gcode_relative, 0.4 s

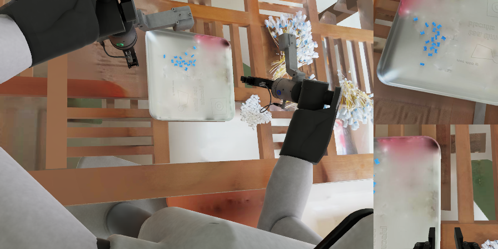R 524 -153 87, 36 24 -90, 31 -94 -12, 24. L 422 207 122, 18 -25 -95, -83 -56 0, 4. Camera 86 239 847, 27 -29 -92, 26 -90 36

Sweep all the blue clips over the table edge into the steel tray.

M2
